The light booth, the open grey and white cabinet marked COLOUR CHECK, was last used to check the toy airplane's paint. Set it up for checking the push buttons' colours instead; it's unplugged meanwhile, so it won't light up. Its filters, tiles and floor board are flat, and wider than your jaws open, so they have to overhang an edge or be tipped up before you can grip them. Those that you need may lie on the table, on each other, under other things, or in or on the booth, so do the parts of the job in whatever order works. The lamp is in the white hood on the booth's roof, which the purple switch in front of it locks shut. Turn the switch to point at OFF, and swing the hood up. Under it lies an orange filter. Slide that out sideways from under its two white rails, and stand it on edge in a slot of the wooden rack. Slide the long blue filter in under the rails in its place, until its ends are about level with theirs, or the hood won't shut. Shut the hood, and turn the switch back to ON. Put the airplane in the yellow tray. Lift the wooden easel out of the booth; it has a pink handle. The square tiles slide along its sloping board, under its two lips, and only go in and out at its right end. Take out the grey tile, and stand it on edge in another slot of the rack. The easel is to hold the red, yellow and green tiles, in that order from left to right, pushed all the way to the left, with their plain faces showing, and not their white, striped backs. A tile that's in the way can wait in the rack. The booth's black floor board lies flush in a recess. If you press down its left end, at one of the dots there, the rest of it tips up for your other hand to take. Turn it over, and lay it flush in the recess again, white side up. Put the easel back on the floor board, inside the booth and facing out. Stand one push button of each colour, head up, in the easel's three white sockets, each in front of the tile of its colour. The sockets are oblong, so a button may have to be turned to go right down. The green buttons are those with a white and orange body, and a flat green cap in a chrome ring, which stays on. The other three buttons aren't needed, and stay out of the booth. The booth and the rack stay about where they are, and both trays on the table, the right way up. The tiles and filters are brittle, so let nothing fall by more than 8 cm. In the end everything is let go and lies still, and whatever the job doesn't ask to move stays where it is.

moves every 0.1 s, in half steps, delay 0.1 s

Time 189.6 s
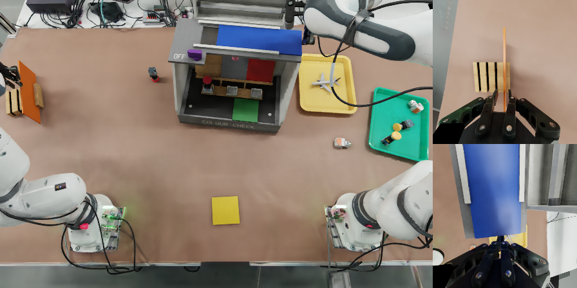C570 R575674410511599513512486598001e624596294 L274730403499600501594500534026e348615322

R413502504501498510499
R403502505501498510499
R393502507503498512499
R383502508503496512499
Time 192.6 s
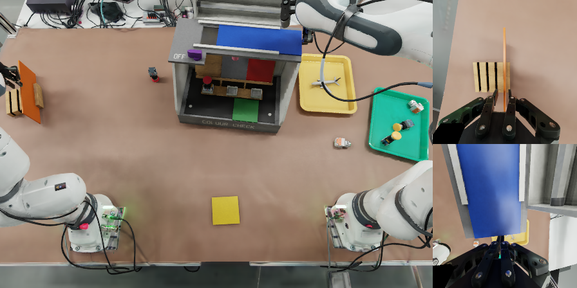C570 R575673411516598510513487598001e621597297 L274730403499600501594500534026e348615322

R510490477508494523499
R509492471504492520499
R505496470501492516499
R502500472499492514499
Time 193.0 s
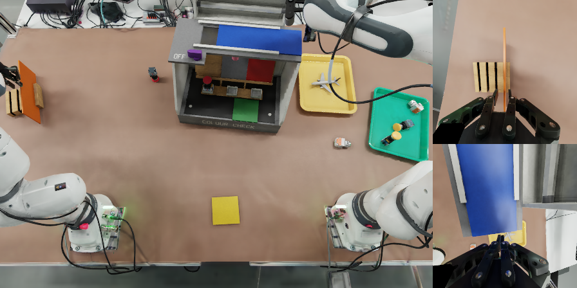C570 R577672411512598514513485598001e623596295 L274730403499600501594500534026e348615322

R500504478499494512499
R498506482499494510499
R498506482497494510499
R502502482497496508499
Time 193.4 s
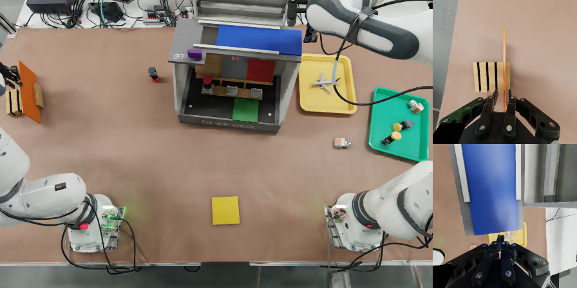C570 R576672410509599514512485598001e625595293 L274730403499600501594500534026e348615322

R503500486499496506499
R503498492
R500500496
hold
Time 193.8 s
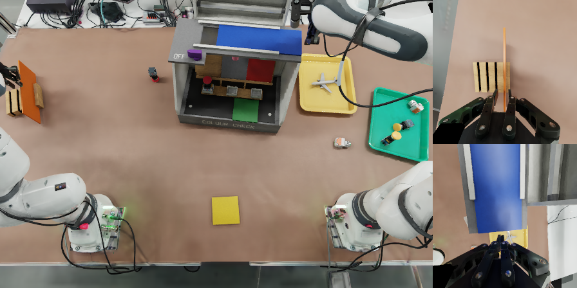C570 R577672408506599514511486598001e627595291 L274730403499600501594500534026e348615322

R496502502
R496502504
R496500504
R498500504
R497500506
R499500506
R499500506
R499500506
R489500507
R479502508
R469502509
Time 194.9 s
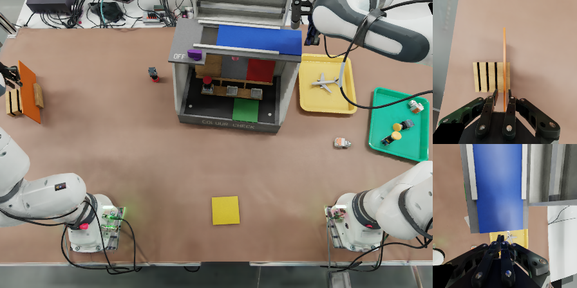C570 R576672407506599514510486598001e627595291 L274730403499600501594500534026e348615322

R465502511
R463500513
R461500513
R459502510
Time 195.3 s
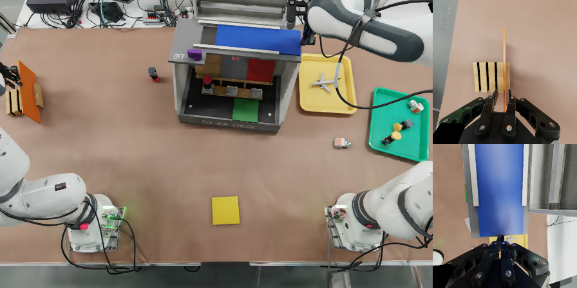C570 R572672408506599514509485599001e625595292 L274730403499600501594500534026e348615322

R457504508498506498499
R457506506498506498499
R459506506496506498499
R461508505496506498499
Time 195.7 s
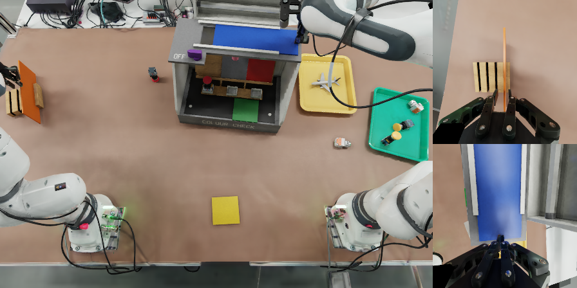C570 R567672409505599515509484598001e623596294 L274730403499600501594500534026e348615322

R462508503496506498499
R472508501496506496499
R472508500496506496499
R474508498496506496499
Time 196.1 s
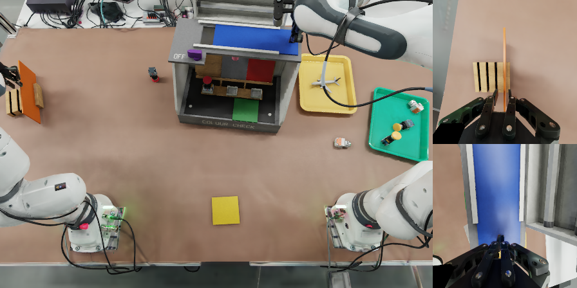C570 R562672410505599515509484598001e621597296 L274730403499600501594500534026e348615322

R476508498496506496499
R478508498496506496499
R478508498496506496499
R478508498496506498499
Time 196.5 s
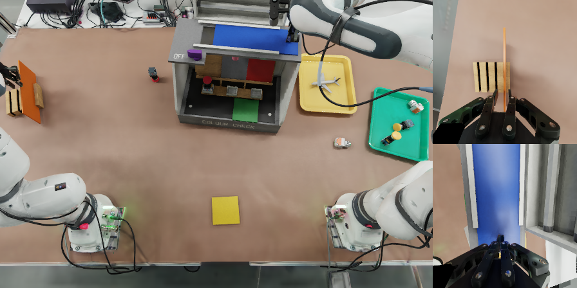C570 R560672411505599515509484598001e619597297 L274730403499600501594500534026e348615322

R476508498496506498499
R480508496494506497499
R484508495494504495499
R488508495496504496499
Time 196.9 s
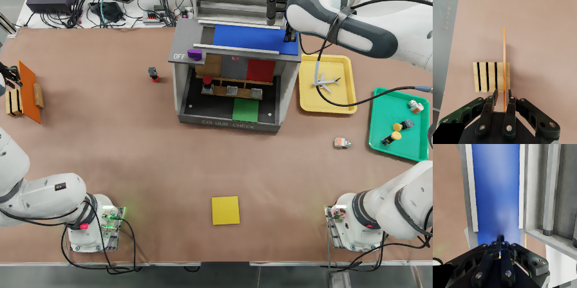C570 R558672411505599515510485598001e618598298 L274730403499600501594500534026e348615322

R490508495496504496499
R492508495496506496499
R494508495496506496499
R494508495496504498499
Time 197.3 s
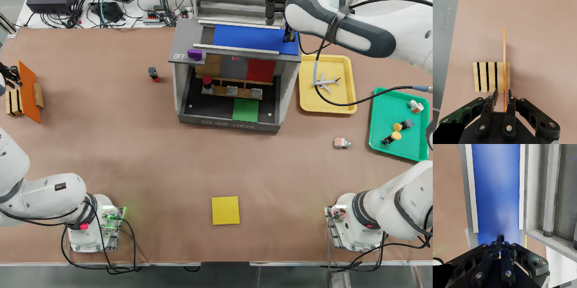C570 R558672411505599514510485598001e618598298 L274730403499600501594500534026e348615322

R496508498
R498508498
R500508498
R502508498
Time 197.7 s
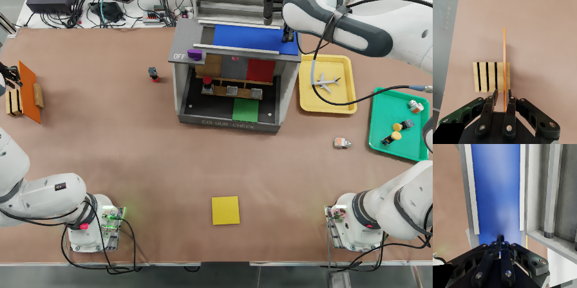C570 R557672410506599514511486598001e617598299 L274730403499600501594500534026e348615322

R502508498
R502508498
R502508498
R502508498
R502508498
R502508498
R502490498
R502472498
R522460496
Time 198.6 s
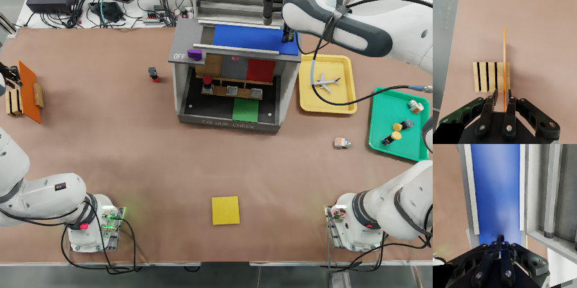C570 R557672410507599512511487598001e617599299 L274730403499600501594500534026e348615322

R542448498
R564444498
R583444493
R591444488
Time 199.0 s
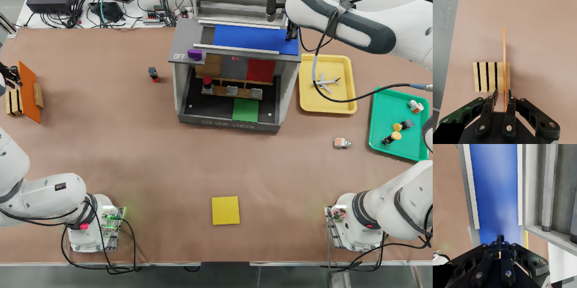C570 R562668411508599511514488598001e618598299 L274730403499600501594500534026e348615322

R592450482504494502499
R580460479504494502499
R570476476504494500499
R562488477504492500499
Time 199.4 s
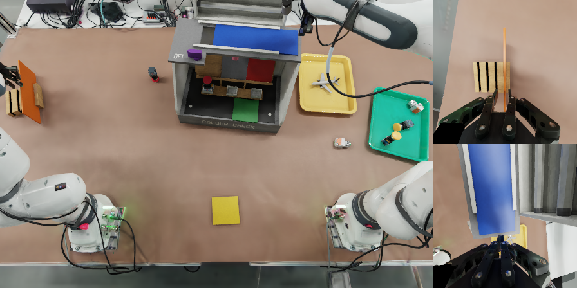C570 R571664410507599511515488598001e622597296 L274730403499600501594500534026e348615322

R556494481504492500499
R547492486504492500499
R535494491506492501499
R525494494508492501499
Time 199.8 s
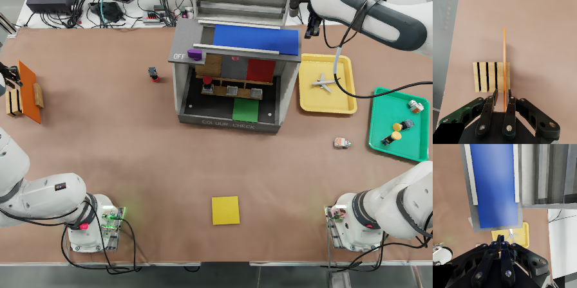C570 R575666409507599509515490598001e624596295 L274730403499600501594500534026e348615322

R519498494508492501499
R516498495508492501499
R514500495508492501499
R512496497510492501499
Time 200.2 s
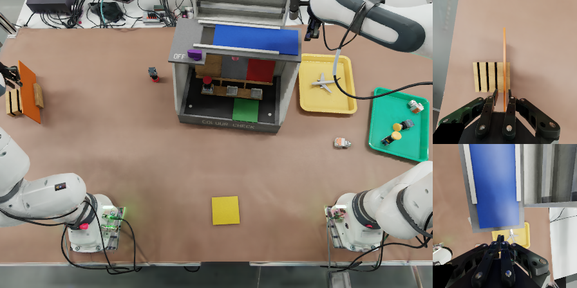C570 R575669408507599509515490598001e624596295 L274730403499600501594500534026e348615322

R514490497510492501499
R514486497510492501499
R514482495508492501499
R514480495508492501499
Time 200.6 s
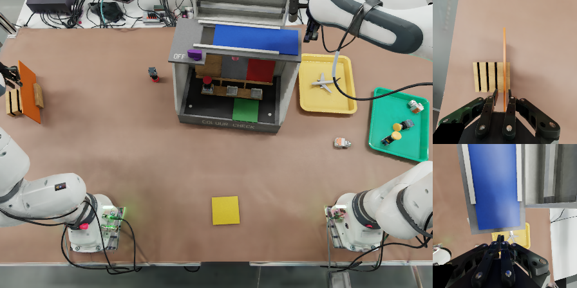C570 R575670408507599509514490598001e624596294 L274730403499600501594500534026e348615322

R514480495508492501499
R516480495508494501499
R515484493506496501499
R510490495
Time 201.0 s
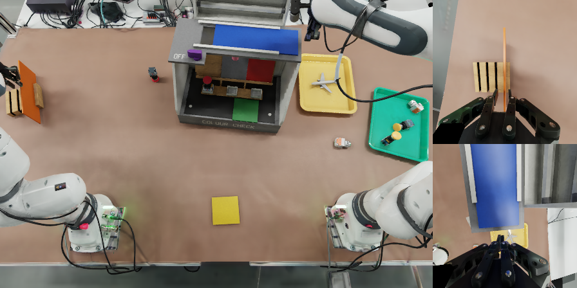C570 R577667408506599513512487598001e626595292 L274730403499600501594500534026e348615322

R506498497
hold
R499506506
R497504506
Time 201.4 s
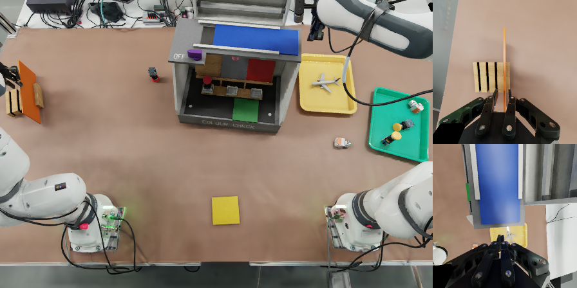C570 R577667407506599513511486598001e628594291 L274730403499600501594500534026e348615322

R497502508
R497500508
R497500508
R497500508
R497500508
R497500508
R497500508
R497498506
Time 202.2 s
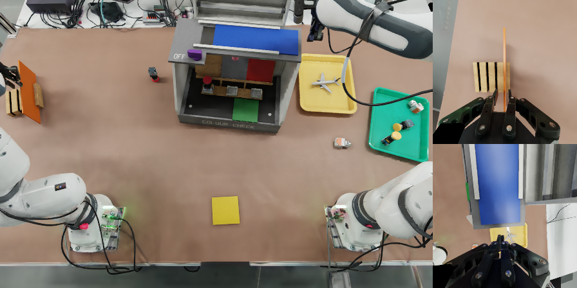C570 R577668408506599513511486598001e627594291 L274730403499600501594500534026e348615322

R498498504
hold
hold
hold
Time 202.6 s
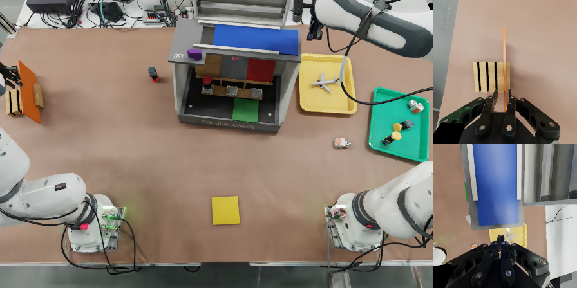C570 R577667408506599513511486598001e627595292 L274730403499600501594500534026e348615322

hold
R502500496
R492512499
R482524504
R475530506
R471534509
R473530508
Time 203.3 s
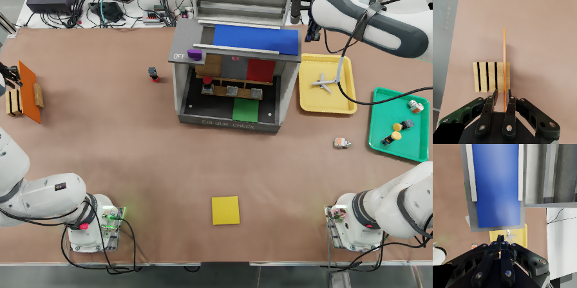C570 R575671409508599513510487599001e625595293 L274730403499600501594500534026e348615322

R477522506
R473512506
R468504503
R459504504
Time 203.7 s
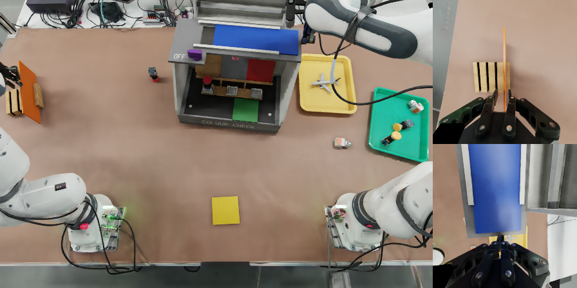C570 R573673410508599513509487599001e624596295 L274730403499600501594500534026e348615322

R453504504
R451504504
R451504504
R452504502
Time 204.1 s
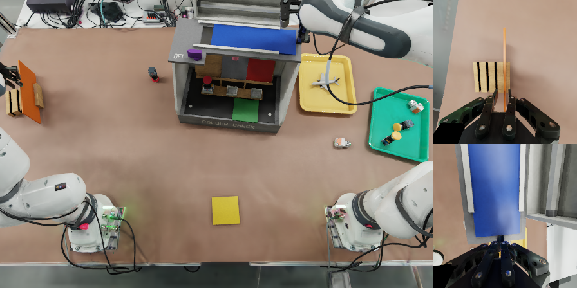C570 R568673411508599514509485598001e622597296 L274730403499600501594500534026e348615322

R450504502
R450504500
R450504498
R460504494498506502499
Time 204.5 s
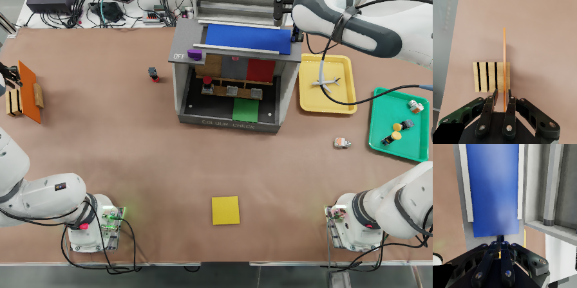C570 R564673412508599515509485598001e620598298 L274730403499600501594500534026e348615322

R463504493496506502499
R464504493496506502499
R466504493
R466506493
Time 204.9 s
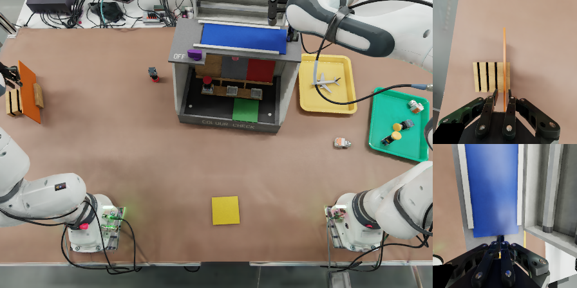C570 R560673412508599515510485598001e617599300 L274730403499600501594500534026e348615322

R466506493
R467506491
R467506491
R471506491
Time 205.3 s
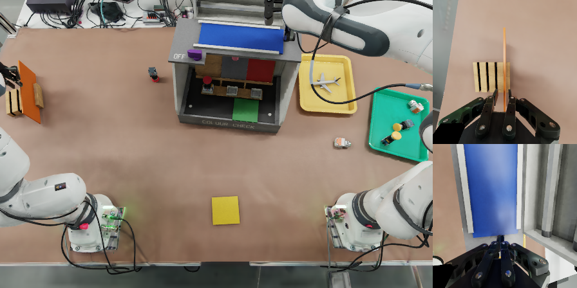C570 R558673413509599515510484598001e616599301 L274730403499600501594500534026e348615322

R475506490496504504499
R479506488496504504499
R481506488496504504499
R481506488496504504499
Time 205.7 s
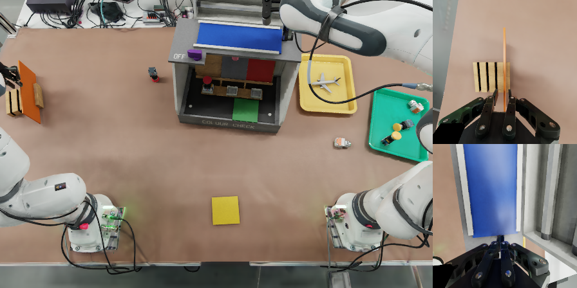C570 R557673413509599515510485598001e616600301 L274730403499600501594500534026e348615322

R483506488498504504499
R485506489
R489506491
R495506493
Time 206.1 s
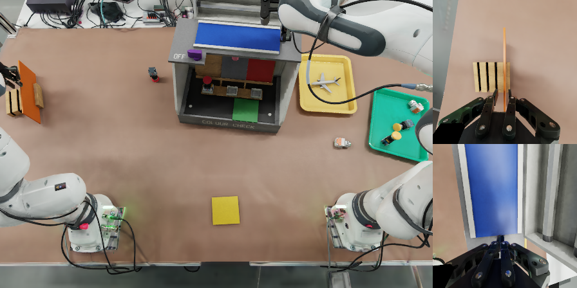C570 R555673412507599514511485598000e615600301 L274730403499600501594500534026e348615322

R500504498
R502504498
R504504498
R504504498
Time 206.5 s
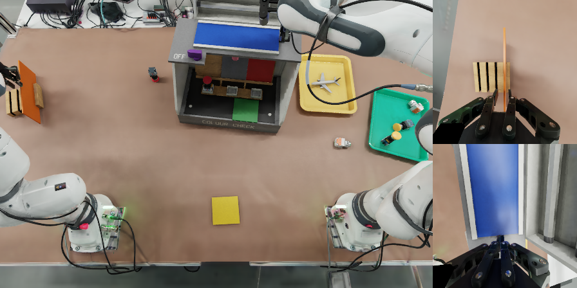C570 R555673412507599514512486598000e615600301 L274730403499600501594500534026e348615322

R504504498
R504504498
R504504498
R504504498
R504504498
R504504498
R514490497 L526488502
R527476494 L552476507504502500500
R544454484498500500514 L576464507506502501500
R557434473498498500514 L592454506508504501500
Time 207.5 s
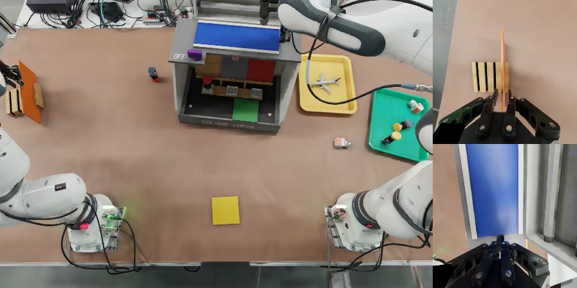C570 R557673411508599512513487598007e616599300 L279728405499600502594500534026e350612320

R558412457500494500526 L596448503510504501500
R553400445502488502514 L597448499510504501500
R531408426502478502519 L595450496510504501505
R510424415502468502507 L593452494510502501505
